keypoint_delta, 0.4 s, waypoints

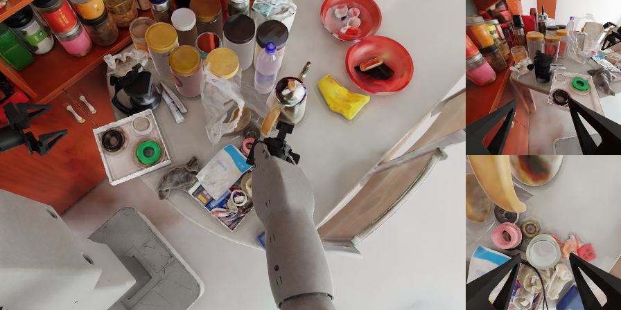R 112 959 288, 10 97 24, 93 0 -37, 81. L -472 886 379, 74 37 56, 60 1 -80, 89. Camera 1040, 0 95 30, 100 0 0

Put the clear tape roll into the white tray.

R499526499495500502504500502 L500500500500500500500500500
